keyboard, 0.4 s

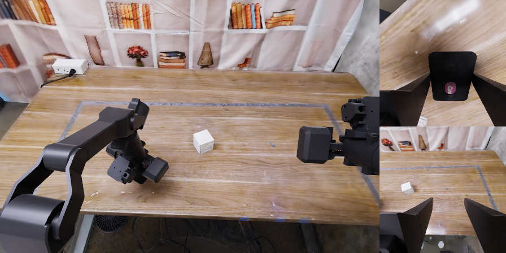R 286 353 293, 1 63 78, 100 2 -3, 50. L -143 602 376, 5 99 9, -85 -1 53, 60. Camera 644, 0 73 68, 100 0 0

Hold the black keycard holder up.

R> x1 L> d1 r8 x40
